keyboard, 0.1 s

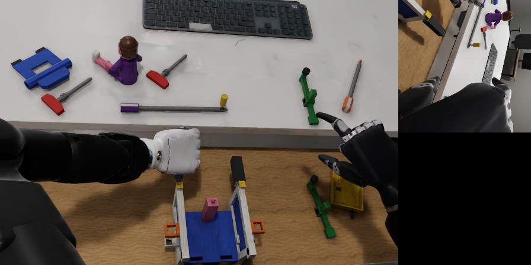R 306 602 440, -61 53 59, -33 -85 42, 77, tips -22 73 170, -24 161 175, -27 102 120, -46 104 116, -64 103 111. L 62 742 459, -2 86 51, 99 -4 10, 19, tips -5 94 163, -4 136 174, 7 99 121, 26 105 118, 44 109 116. Camera 713, 12 81 58, 99 -14 0

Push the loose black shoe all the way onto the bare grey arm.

R> z5 L> r2 z17 thumb 0 -2 0 index 0 2 1
